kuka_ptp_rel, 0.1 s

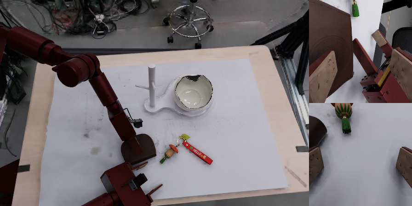R joints 137 -86 -124 -81 -23 43 42, 431 -155 16, 81 8 -58, 10 -100 0, 74. L joints 12 99 -27 -54 -68 45 -36, 430 -63 71, 7 -76 -65, -7 -65 76, 51. Camera 398 -234 736, 21 37 -90, 88 -48 1

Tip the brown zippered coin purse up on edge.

R: GRIP(73.8)
L: PTP_REL {A1 -0.64, A2 0.65, A3 1.03, A4 -0.19, A5 2.02, A6 1.06, A7 -2.13}
L: GRIP(34.6)
